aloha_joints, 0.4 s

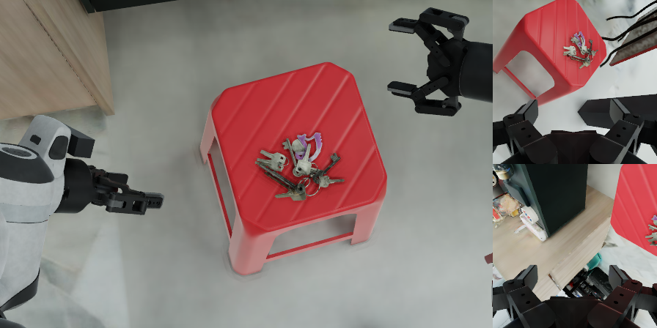R joints 26 19 -44 -139 97 111 -65, 528 -232 286, 48 74 -47, -72 2 -69, 85. L joints -5 16 9 -144 -66 130 50, 410 160 201, -2 -68 -74, -54 -61 58, 85. Camera 209 31 1171, 22 -3 -98, -16 -99 0
[-0.086, 0.275, 0.149, -2.514, -1.157, 2.268, 0.874, 1.00, 0.460, 0.340, -0.772, -2.430, 1.692, 1.931, -1.141, 1.00]

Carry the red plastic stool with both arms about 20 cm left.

[-0.015, 0.538, 0.109, -2.363, -1.348, 2.144, 0.930, 1.00, 0.292, 0.663, -0.630, -2.292, 1.928, 1.702, -1.383, 1.00]
